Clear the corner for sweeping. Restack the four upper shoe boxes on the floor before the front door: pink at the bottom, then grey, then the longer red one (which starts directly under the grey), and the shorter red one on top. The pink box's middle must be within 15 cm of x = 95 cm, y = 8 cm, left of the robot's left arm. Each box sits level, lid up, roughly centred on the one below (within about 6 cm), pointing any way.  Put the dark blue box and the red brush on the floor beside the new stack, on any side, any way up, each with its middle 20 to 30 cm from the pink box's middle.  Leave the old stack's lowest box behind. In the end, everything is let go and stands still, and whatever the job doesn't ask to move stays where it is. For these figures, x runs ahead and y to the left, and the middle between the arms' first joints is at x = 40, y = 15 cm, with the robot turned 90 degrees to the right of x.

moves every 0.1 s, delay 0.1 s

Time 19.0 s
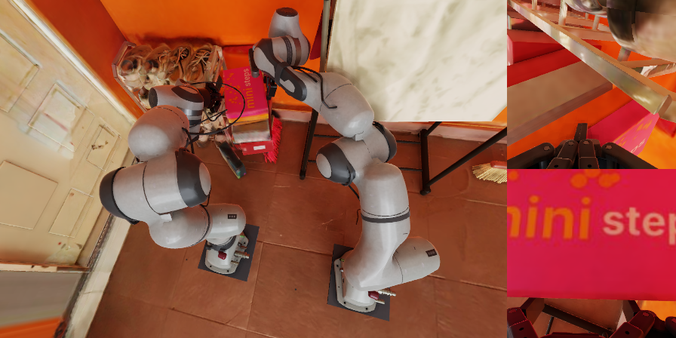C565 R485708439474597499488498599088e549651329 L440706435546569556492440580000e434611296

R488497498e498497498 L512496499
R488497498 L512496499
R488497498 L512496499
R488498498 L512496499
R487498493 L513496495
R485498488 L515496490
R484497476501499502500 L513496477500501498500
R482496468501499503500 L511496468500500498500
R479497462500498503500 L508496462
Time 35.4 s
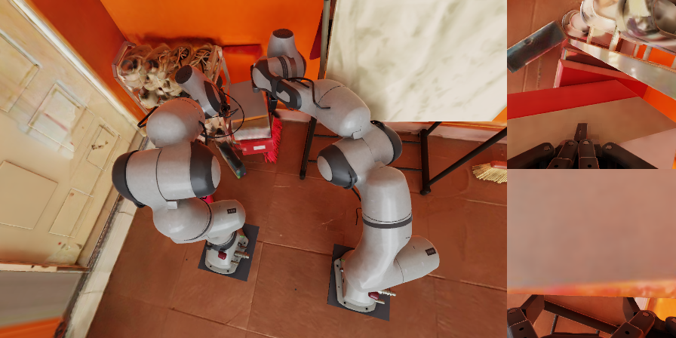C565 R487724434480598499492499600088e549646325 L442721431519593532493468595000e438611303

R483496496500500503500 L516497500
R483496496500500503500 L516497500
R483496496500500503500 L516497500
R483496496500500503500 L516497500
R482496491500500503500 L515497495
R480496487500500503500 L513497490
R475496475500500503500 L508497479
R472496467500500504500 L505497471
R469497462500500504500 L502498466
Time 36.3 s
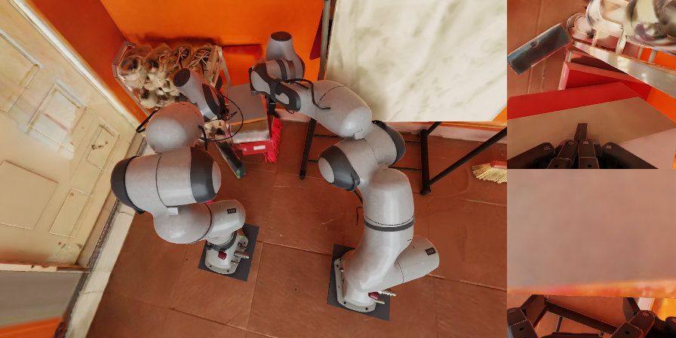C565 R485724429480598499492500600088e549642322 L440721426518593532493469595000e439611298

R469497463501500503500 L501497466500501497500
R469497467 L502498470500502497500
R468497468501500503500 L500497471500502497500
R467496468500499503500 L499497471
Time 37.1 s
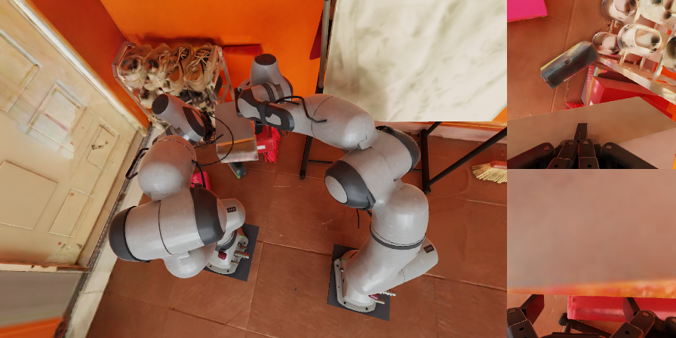C565 R471724405480598499491500600088e548629308 L426721401518593532492469595000e443614275

R461496472501499503500 L492498475500501497500
R461496473500499503500 L492498476500500497500
R461496474500499503500 L491498477500500497500
R459496475501499503500 L490498478500501497500
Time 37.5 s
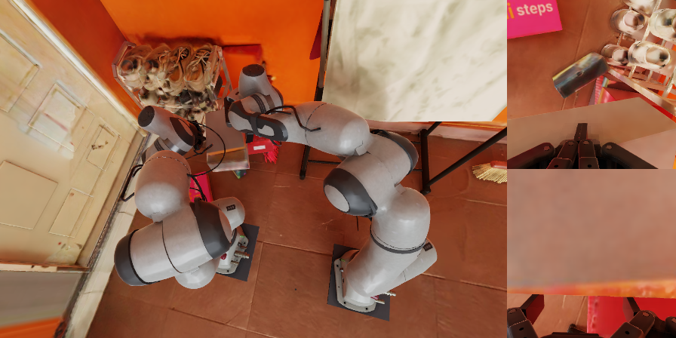C565 R461724395479598498489500599088e546628305 L416721391518593532490469595000e445616267

R458495475501499503500 L489499479500501497500
R459496476501499503500 L489499480500501497500
R458496478500499503500 L489499481500501497500
R457497479500498503500 L487499482500501497500
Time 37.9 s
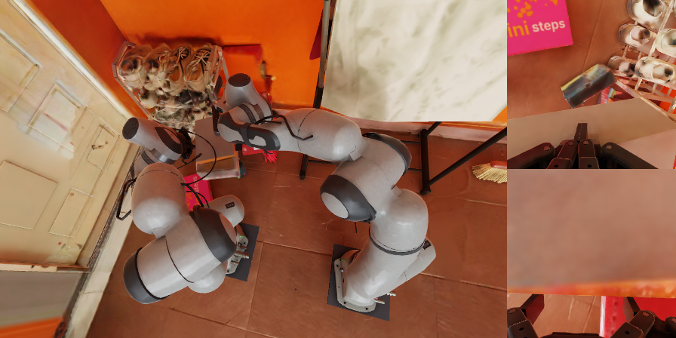C565 R450724386479598498488499599088e543628303 L405721382517593533489469594000e448618263

R456497480500498503500 L487500482499500497500
R456499480 L487502483500500496500
R456501481501499503500 L487504485500501496500
R459502483 L489506487500501496500
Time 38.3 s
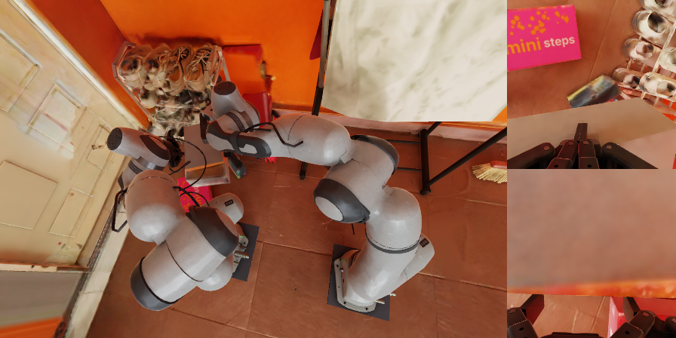C565 R439725379479598498486499599088e539630303 L393721374517593533486469594000e450619263

R460508485500499503500 L491513489499501497500
R461513486500498503500 L492518490500500497500
R463514487500498503500 L493520491500500497500
R466517489501499503500 L496523494500501497500
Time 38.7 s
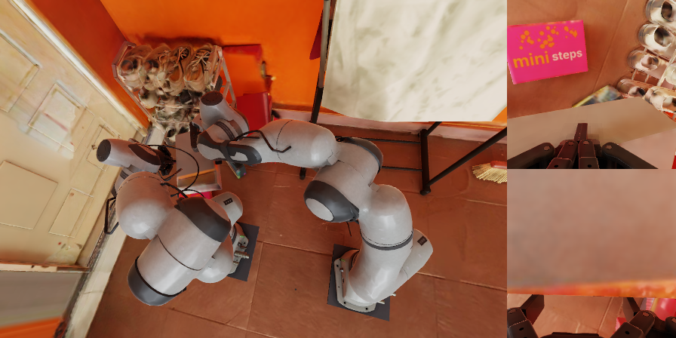C565 R428731374479598497483500599088e533634305 L383727367516593533484469594000e447617267

R470519490501499503500 L500527496500501497500
R469523490501499503500 L499531496500501497500
R470526491501500503500 L500532497501501497500
R471524492500500503500 L501532499501501496500
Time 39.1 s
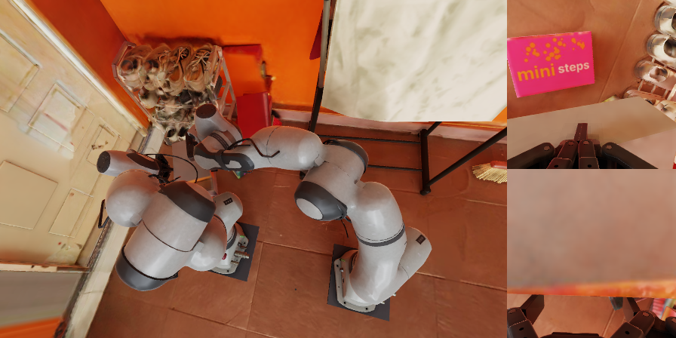C565 R422741371480598497482499598088e528640307 L377737364515593533484469594000e440614274

R472524492500499504500 L502532499501501496500
R472525492501499504500 L502533499500501497500
R472525493501499504500 L502532500501500497500
R474521492 L504528500501500496500
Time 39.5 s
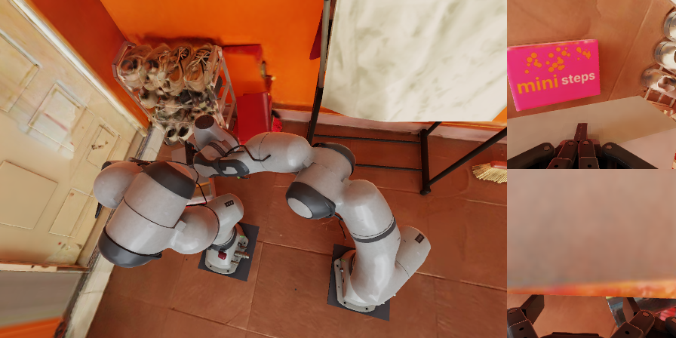C565 R416754370479598496480499598088e523647310 L372750361516593534482469593000e430612285

R473521492 L503529500501501496500
R472522492501499503500 L502530501501501496500
R476513493 L506522501501501497500
R476515493 L506522502
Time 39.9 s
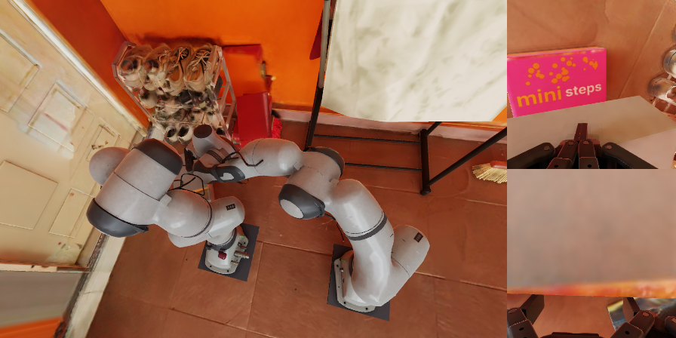C565 R411765368479598496479499598088e518655311 L367761359516593534481469593000e421612299

R475516493500499503500 L505524502502500497500
R476515491500499503500 L506523500501500497500
R475518493500500503500 L505525503500501497500
R475516494501500503500 L505524504502500496500
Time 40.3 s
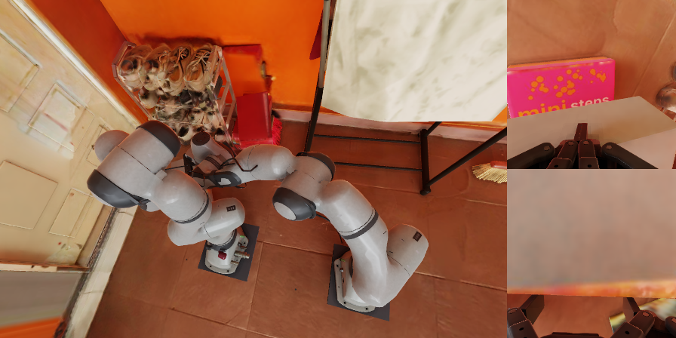C565 R407774367480598496478499598088e514663312 L363770357515593534480469593000e416615314

R476515491500499503500 L505524499502500496500
R475520492501499503500 L504526501501501497500
R475518494500499504500 L504525504502501497500
R475519491500499503500 L504528501502500497500
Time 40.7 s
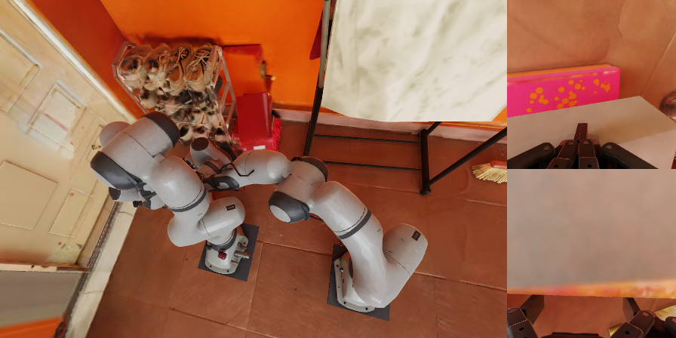C565 R403783366480598496477499597088e511671312 L359779356515593535478469593000e411621326

R476522492500499503500 L504531502
R478517495501499503500 L507526505
R480512493500499503500 L509521503
R483510493500500503500 L511517504
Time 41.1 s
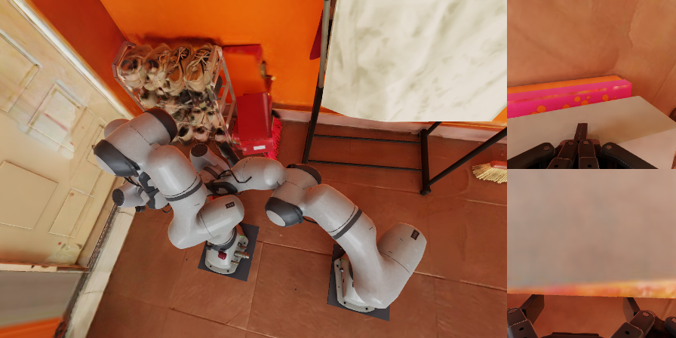C565 R400794365480598496476499597088e507682312 L356790354515593535478469592000e404629336

R485507494500500503500 L513513506
R486503494500500503500 L514511506
R488501495500500503500 L511508504500501498500
R490498496 L510503504
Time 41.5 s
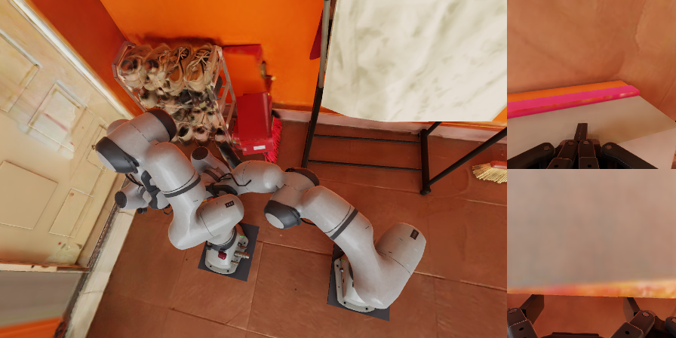C565 R399799365480598496476499597088e507688311 L355795354515593535478469592000e401633340

R495499497 L507502503501500499500e498499498
R497499498500500502500 L504501502
R499499499 L502501501500500500500
R501499500 L499500500
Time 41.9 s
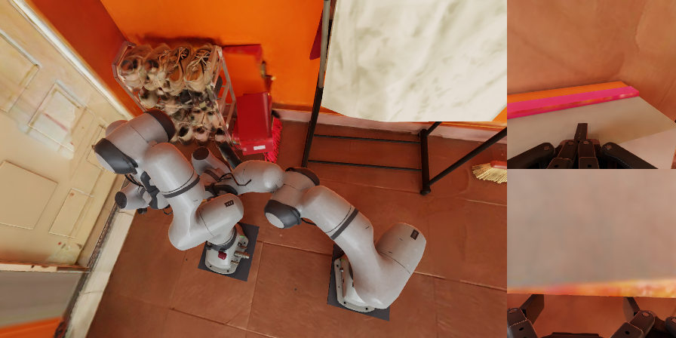C565 R399799365479598496476499597088e507687311 L355795354515592535477468592000e400633340

R503499501499500500500 L497499500
R505499501 L495499499
R504499501 L494499499
R503499499 L495500498
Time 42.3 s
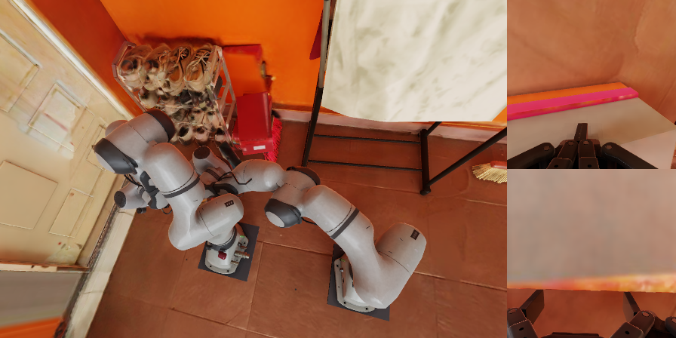C565 R400799365479598495476499597088e507687312 L354795354515593535477469592000e400634340

L497500499
hold
hold
hold
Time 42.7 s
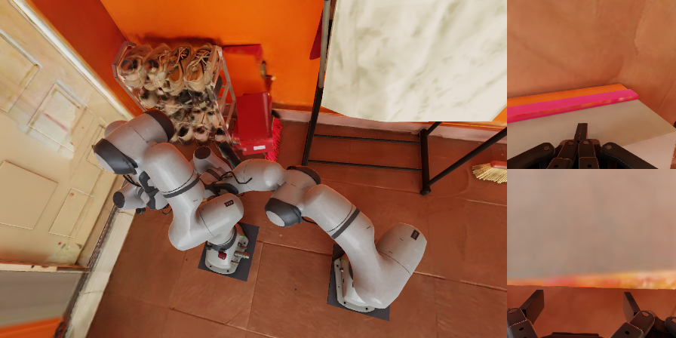C565 R401799365479598495476500597088e507686312 L353795354515593535477469592000e400634339

hold
hold
hold
hold
R502496502 L498496502
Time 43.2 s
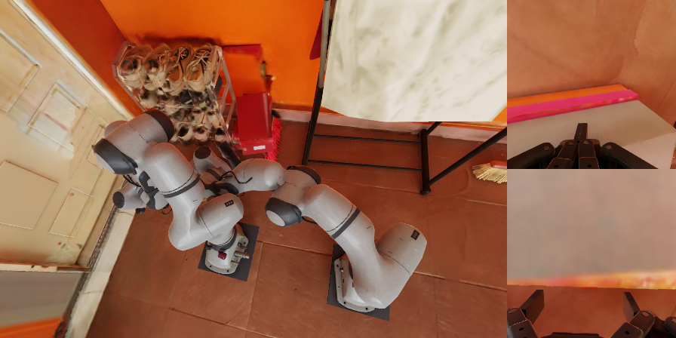C565 R401799365479598495476500597088e508685312 L353795354515593535477469592000e400633339

R504493503501501499500 L496491504501500500500
R512481507 L497479513502502498500
R517473510502502498500 L499470518503503497500
R526463516503503497500 L509465525503503496500
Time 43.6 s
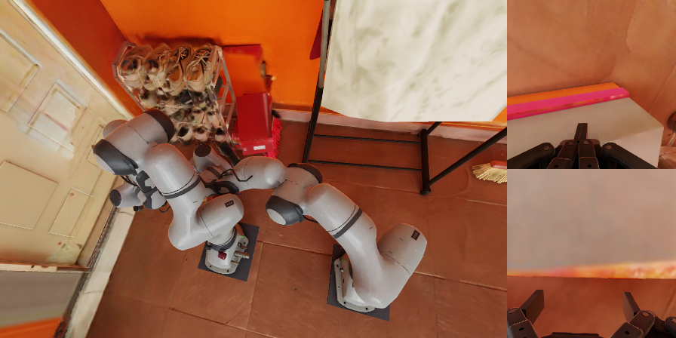C565 R403794367479598496477499597088e509680313 L351790357517592536479467592000e402631337

R530459519504504496500 L519466528504503497500
R527465516503503496500 L525474525503503497500
R523472514502502497500 L522480521502502498500
R520477514502502497500 L520485517501502498500
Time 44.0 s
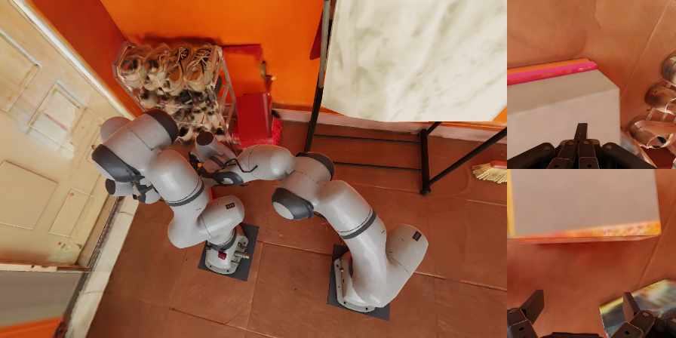C565 R414778374483599501481496598088e514664313 L358778368523589540481464591000e409624330

R513486509 L514490512
R514483509 L516490512501501499500
R517482512502501498500 L519489514502501499500
R523475518502502498500 L526484521503502499500
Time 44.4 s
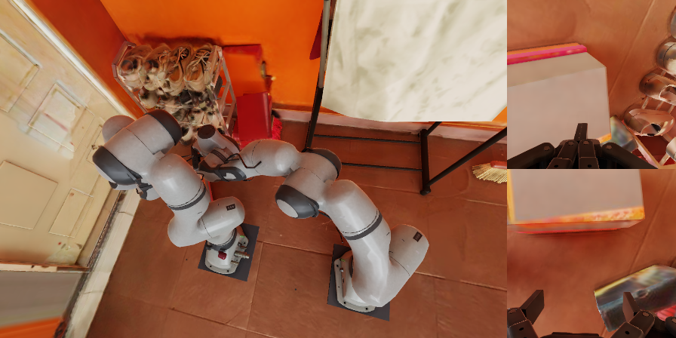C565 R420771379486599503483494598088e518658312 L365774374526588541482463591000e412621327

R515482510 L516490513
R513486509501500499500 L515492510501500499500
R517485512502501499500 L520491515501501499500
R524475519 L528486522502502499500
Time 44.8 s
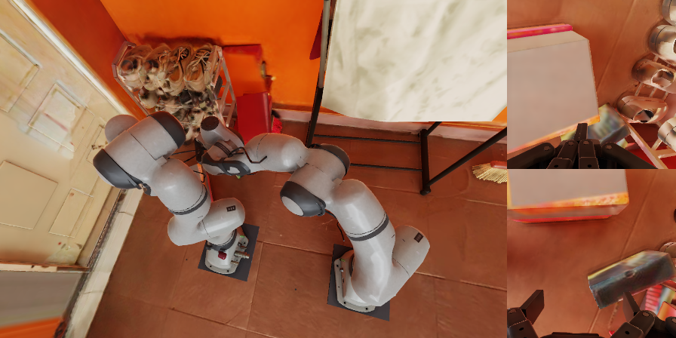C565 R426763384487599505484493598088e521652312 L373769381528586542483461591000e416618323

R516482511 L518491513
R514488510500501499500 L516492511501500499500
R516487512 L521491514502501499500
R524478519 L530487522502502499500
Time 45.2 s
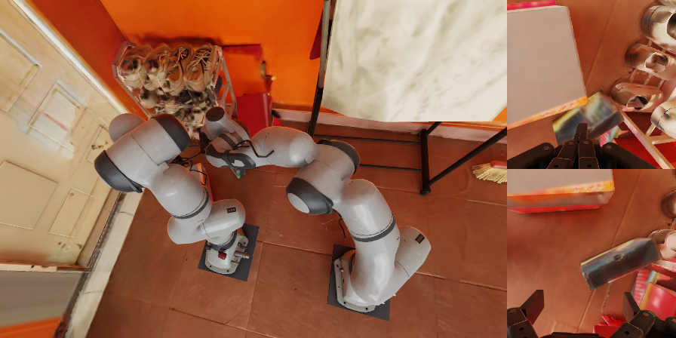C565 R434756390488599507485491599088e526647312 L382766387531585543484460590000e419616320

R517484512500501500500 L518493513
R514489509 L516493511501501499500
R516489512 L521491514
R525481520501501501500 L531488521502502499500
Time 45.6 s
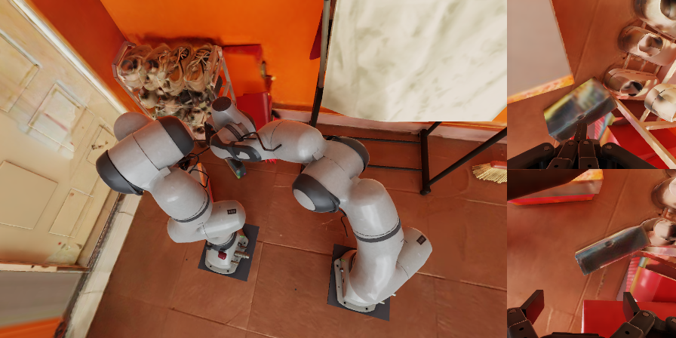C565 R441749395488599507487491599088e530643312 L391762393534584543486459590000e422615318

R518486513 L520493513
R515492509 L517494511502500499500
R516491513500500501500 L520491514502501499500
R526485522 L531488521502502499500
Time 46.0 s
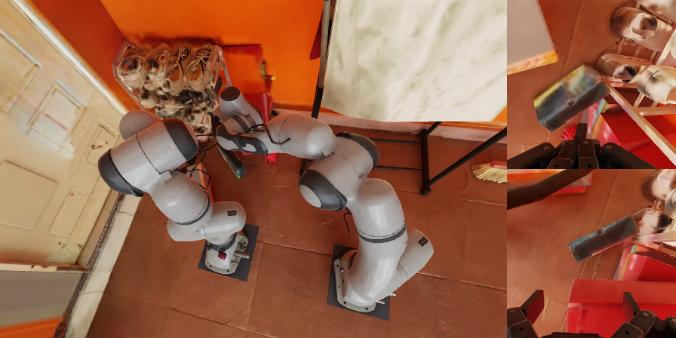C565 R449744401487599508487490599088e534640312 L400759399536582544487458590000e424614317

R519489514 L519493513
R515493510500501501500 L517493511501501499500
R517494513500501502500 L521491514502501499500
R529490522500501503500 L531488521502502498500
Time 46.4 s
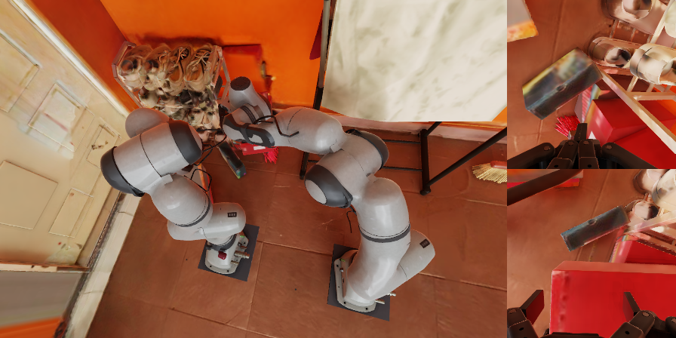C565 R457739408486599508488490599088e538638313 L409756406538581544488457589000e427614316

R519493514 L519493513
R515496511 L516493511501501500500
R518498514499500501500 L520491514502501499500
R531496524499501502500 L531488520502502499500
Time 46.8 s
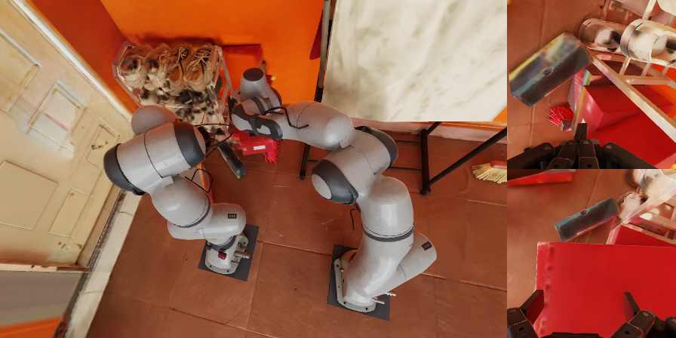C565 R466737414483598508489490599088e542637315 L419753412541580545490456589000e429614316

R521497516 L518493512
R514501512 L514494510501500500500
R516504514500500501500 L519491512502501498500
R530504524 L528488518502502498500
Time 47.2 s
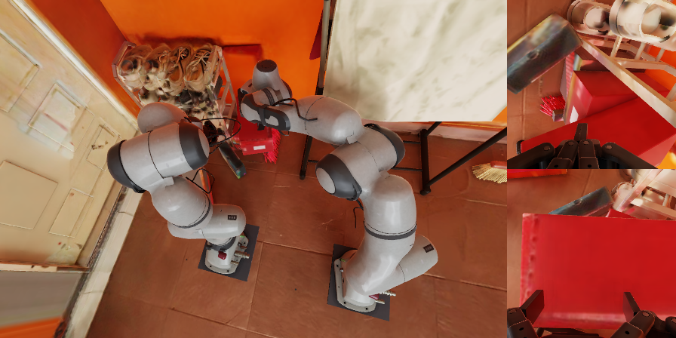C565 R475736421481598507490491599088e546638317 L428750417543578545491454588000e431614316

R521502517500501502500 L516492511
R513504512 L512494509501501500500
R513507512 L513494509502501499500
R522509517 L517492512
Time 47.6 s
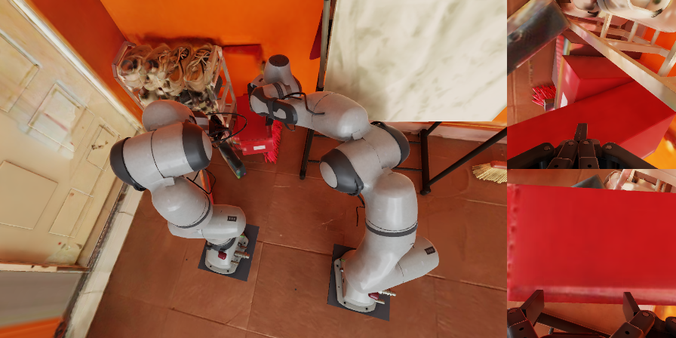C565 R484738427480598508491490599088e549639320 L436746422546577545492453588000e432614316

R516507514500501501500 L511495508
R508504508 L507496505501501500500
R506504507 L506496505
R509506508 L505496504
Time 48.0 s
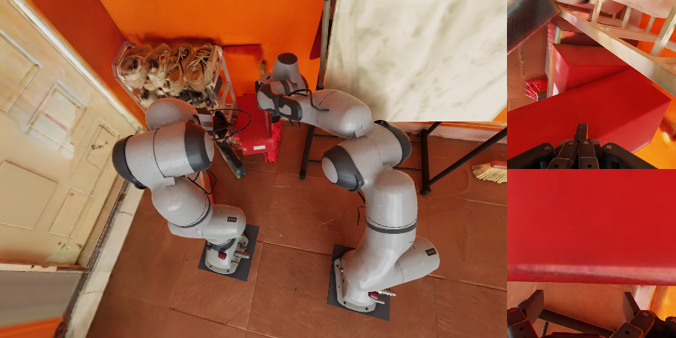C565 R491740432479598508492490599088e551641322 L441744425547575545493452587000e433614317

R507505507 L504497504
R504504505 L504498503
R503502505 L503498503
R505503506 L502498502501500500500
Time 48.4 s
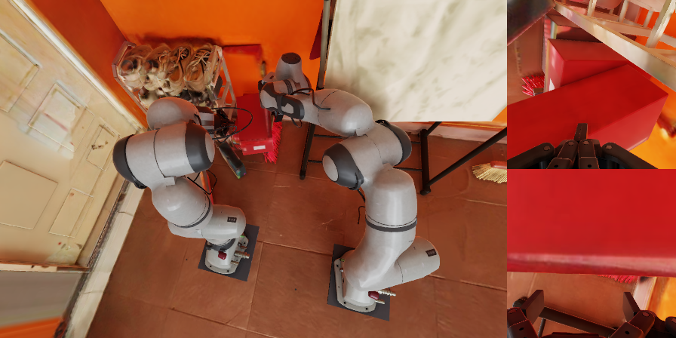C565 R493742434479598508492490599088e552642323 L443743426548575545493452587000e433614317

R505503506 L502498503
R504503504 L502498503
R501502503 L502499502
hold
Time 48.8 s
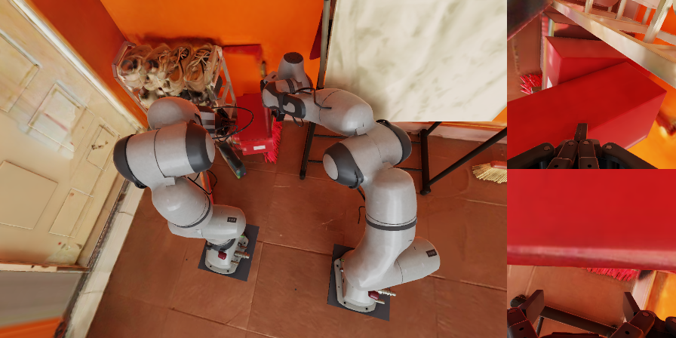C565 R495743435479597508492490599088e552643324 L444742427548575546493451587000e434614317

hold
hold
hold
hold
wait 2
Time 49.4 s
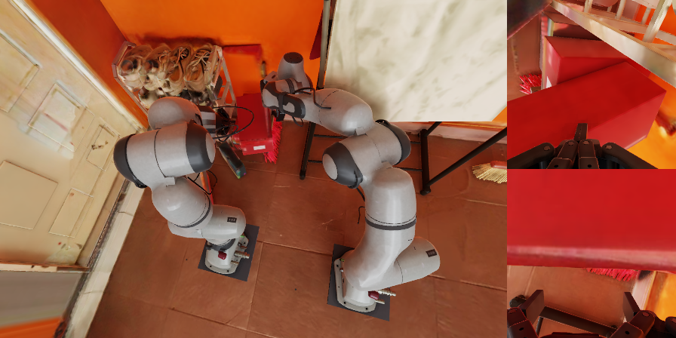C565 R495743436479597508492490599088e552644325 L444742427548575546493451587000e434614317

hold
R500503500 L500502501
R499506500 L500505503
R497513501 L501512507
R496518502 L502516510
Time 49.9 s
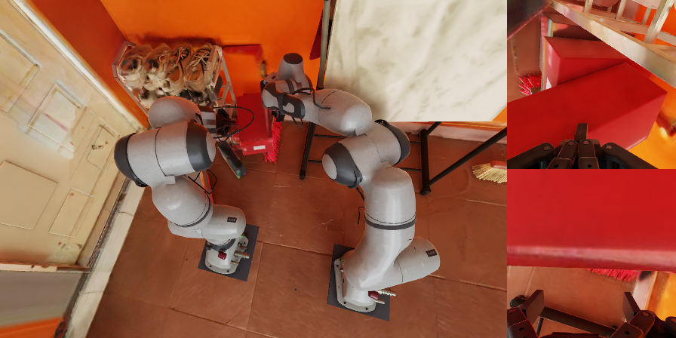C565 R495745436479598507492491599088e552645325 L444744428548575546493451587000e434614319

R495522503 L503519512
R494522503 L503519512
R492516502 L505515510
R492511501 L506511507
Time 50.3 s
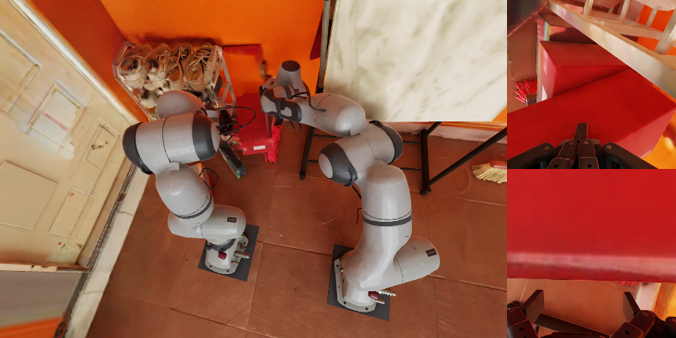C565 R493754436479597507492491599088e550649328 L445751432548575546493451587000e435617327

R491504501 L508504504500501499500
R491501500501500501500 L508501502
R490499499 L511499501
R487499497 L515499500500502498500
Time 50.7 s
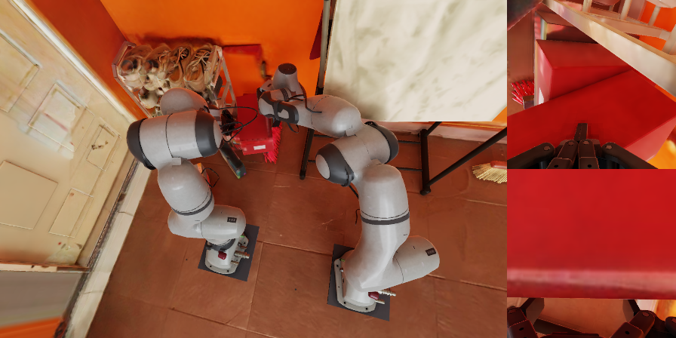C565 R490756437479597508492490599088e549651328 L447753433548575546493451587000e435618330

R486498496 L516498500
R484498496500499502500 L518498500500502497500
R484494496 L518494500500502497500
R484491496 L518491500500502497500
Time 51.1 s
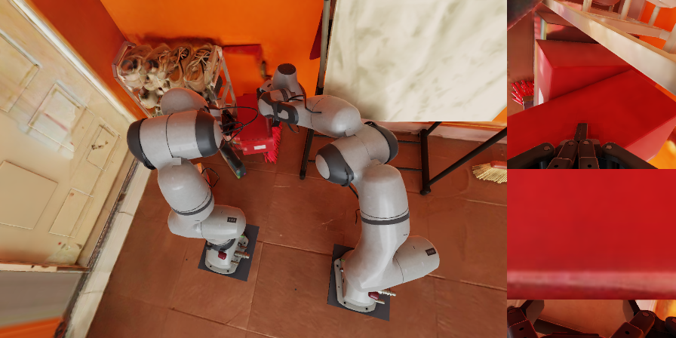C565 R490756437480598509492490599088e549650328 L447753434548575546493451587000e435618330

R484485496 L518485500500503497500
R484481495 L518480500500503497500
R484483495 L517482500499502497500
R483488494 L517486499499502497500
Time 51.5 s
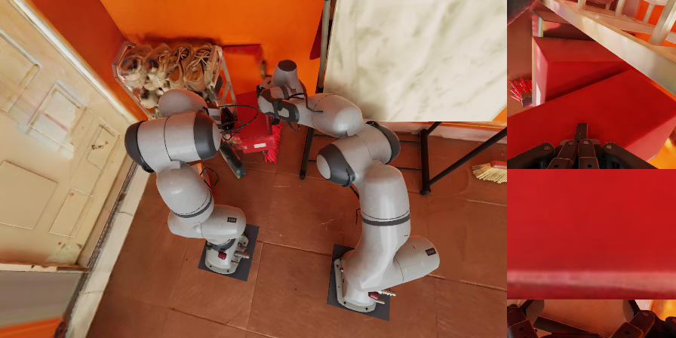C565 R490751437480597509492489599088e549649328 L447749434548575546493451587000e435617327

R483494494 L517492499500502498500
R483496495 L517494500500502498500
R484496495 L517495500500502497500
R484496495 L518495500500503497500
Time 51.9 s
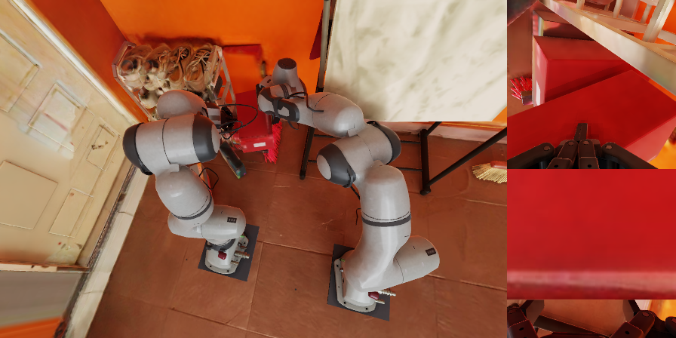C565 R490750437479598509492490599088e549648327 L447748434547575546493451587000e435616325

R484496495 L518495500500503497500
R484496495 L517495500500503497500
R484496495 L517495500500502497500
R484496495 L517495500500502497500
R482496490 L516495496500502497500
R480496486 L515495491500502497500
R475496475 L510495480500502497500
R472496467 L506494472500502497500
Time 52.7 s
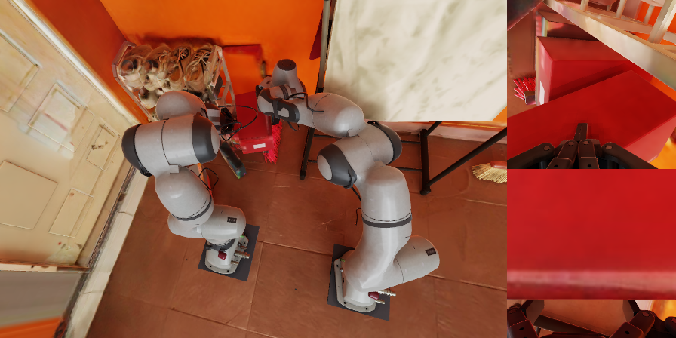C565 R489750434480598508492490599088e549646326 L446748431547575546493451587000e435616324

R469496462501499503500 L503494467500503496500
R468496462501499503500 L502494467500503496500
R469497466500499503500 L504494471500503496500
R468497467 L502494472500502497500
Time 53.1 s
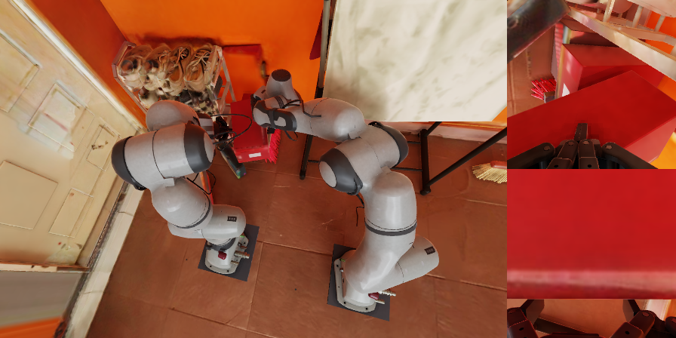C565 R483750422479597508492490599088e548639319 L440748418548575546493451587000e433613315

R467496467500498503500 L501494472501502496500
R465496467501498503500 L499494472501502496500
R464496468 L498495472500502496500
R464496469500498502500 L497494474500502497500
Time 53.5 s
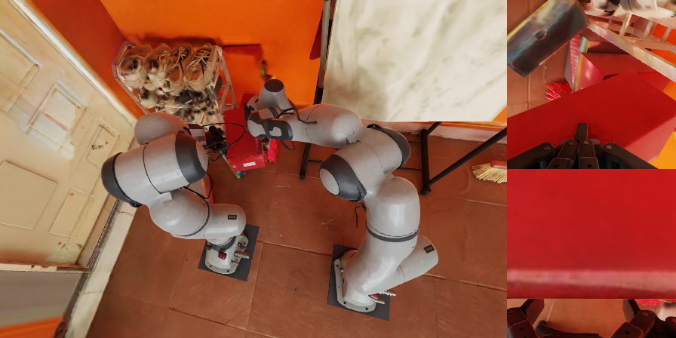C565 R476750411479597508490490599088e547635314 L433748407547575547492451587000e431612306

R464496471 L497494474500501496500
R463496472501497502500 L496494475500501496500
R461497472501497502500 L494495476500501496500
R462497473501497502500 L495496477500501496500
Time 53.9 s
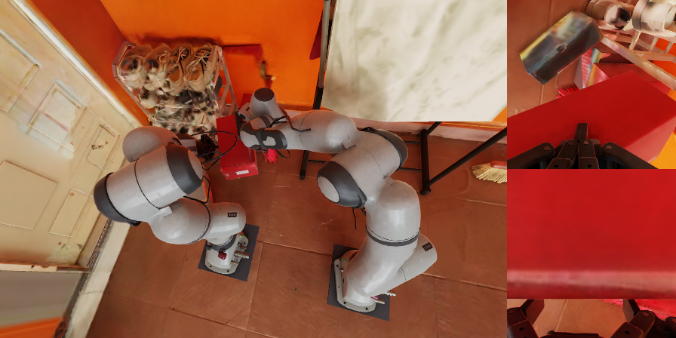C565 R467750401479597508488490599088e544633311 L424748396546575548490451587000e429611297

R461498474500497502500 L494497477501500496500
R460499475500497503500 L493497478501500496500
R460500475500497503500 L493499479500500496500
R459502477501496502500 L492500480500500496500
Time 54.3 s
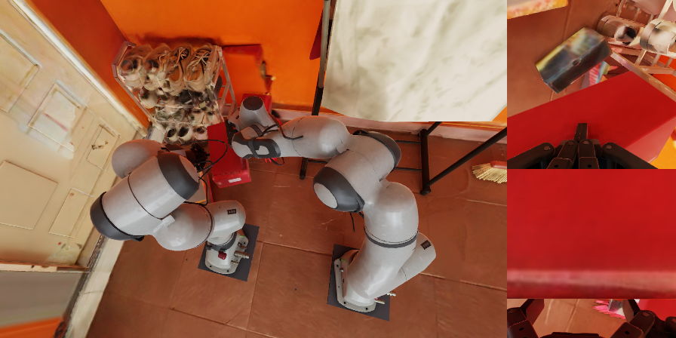C565 R457750393478597507484490598088e541633309 L414748386544575550486451586000e429611291

R459503478501495502500 L492502481501500496500
R459504479500495502500 L492503481501500496500
R458505479500495502500 L491504483501499496500
R457506480500495502500 L491506484500498496500
